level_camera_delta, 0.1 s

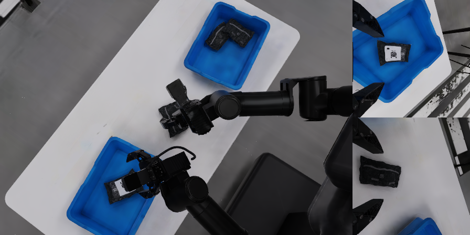R -5 1231 384, -28 89 36, 83 4 55, 104. L -147 1188 144, -55 83 -3, -37 -21 90, 104. Camera 1298, 0 96 28, 100 0 0

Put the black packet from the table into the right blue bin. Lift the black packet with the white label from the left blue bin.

R499507498498500500500 L499506500499498498500
